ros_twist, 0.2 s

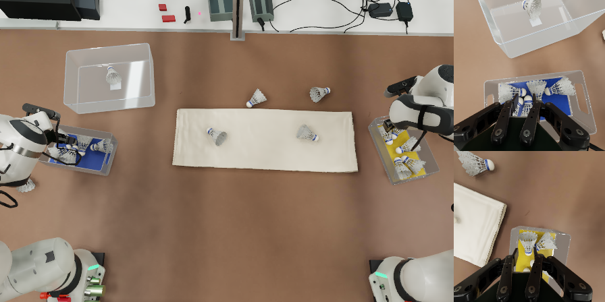R 519 -566 93, 2 0 -100, 39 -92 0, 40. L 457 623 77, 23 -19 -95, -27 -96 12, 38. Camera 11 14 1241, 33 2 -94, 2 -100 -1

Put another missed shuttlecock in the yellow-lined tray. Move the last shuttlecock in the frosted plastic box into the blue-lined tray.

right_twist: {linear: {x: 0.070, y: 0.250, z: 0.112}, angular: {x: 0.05, y: -0.03, z: -0.50}}
right_gripper: {position: 0.062}
left_twist: {linear: {x: 0.129, y: -0.036, z: 0.132}, angular: {x: 0.06, y: 0.06, z: 0.13}}
left_gripper: {position: 0.044}
